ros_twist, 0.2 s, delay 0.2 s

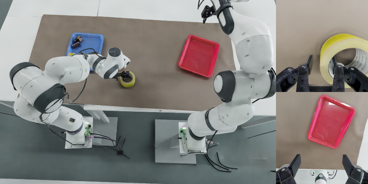R 547 -411 386, -3 -1 -100, 2 -100 1, 88. L 334 127 27, 0 0 -100, 9 -100 0, 43. Camera -183 -6 1142, 35 0 -94, 4 -100 2

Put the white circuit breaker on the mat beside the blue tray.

right_twist: {linear: {x: 0.000, y: 0.000, z: 0.000}, angular: {x: 0.00, y: 0.00, z: 0.00}}
right_gripper: {position: 0.088}
left_twist: {linear: {x: -0.002, y: -0.001, z: 0.002}, angular: {x: 0.00, y: 0.00, z: 0.00}}
left_gripper: {position: 0.043}
